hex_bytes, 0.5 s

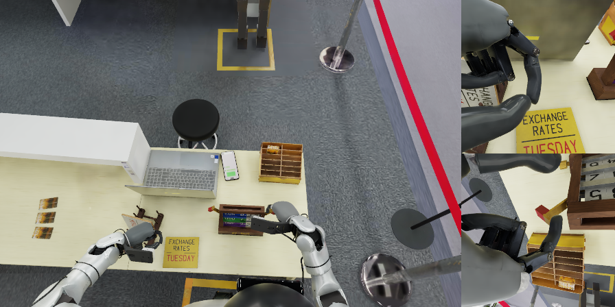R 142 1155 334, -39 92 4, 14 2 99, 47, tips 72 82 128, 69 130 145, 46 91 76, 21 106 83, 1 113 79. L -276 1178 238, 58 78 -24, -46 7 -88, 0, tips 58 -117 75, 55 -127 120, 32 -104 59, 13 -114 66, -8 -116 61. Camera 1385, 0 88 47, 100 0 0

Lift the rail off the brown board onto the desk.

9A09058C99296C37B46EB8077E980F806810802800800800800800800800800800800800800800800800FFF800800800800800800800800800800800800800800800
